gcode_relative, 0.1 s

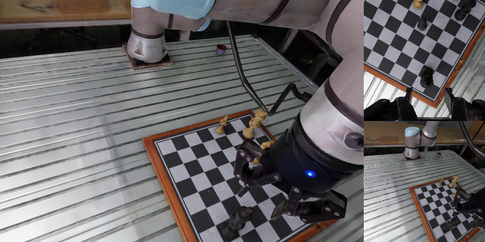R 677 -59 183, 0 0 -100, 87 50 0, 52. Camera 722 -272 500, -55 39 -74, 42 89 16

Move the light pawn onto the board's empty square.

G91 G1 X-4.3 Y3.2 Z-1.2 A0.0 B-0.1 C-0.3 S51.9
